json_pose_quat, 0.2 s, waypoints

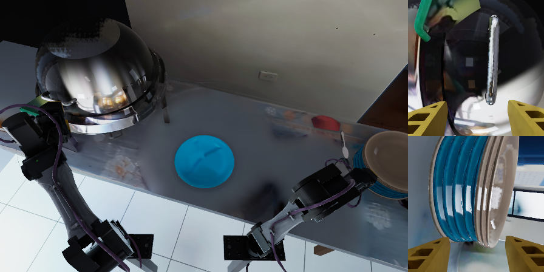R 225 -649 109, 43 -85 -31, 15 -27 95, 47. L 309 390 350, 94 16 -30, 31 -4 95, 52. Camera -166 -40 941, 56 -1 -83, 1 -100 2
{"right": {"position": [0.225, -0.649, 0.109], "rotation": [0.571, 0.786, 0.195, 0.134], "gripper": 0.047}, "left": {"position": [0.309, 0.390, 0.350], "rotation": [0.363, 0.547, 0.592, 0.469], "gripper": 0.052}}

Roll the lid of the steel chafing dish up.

{"right": {"position": [0.227, -0.656, 0.120], "rotation": [0.589, 0.771, 0.194, 0.142], "gripper": 0.046}, "left": {"position": [0.309, 0.392, 0.366], "rotation": [0.369, 0.527, 0.583, 0.496], "gripper": 0.050}}
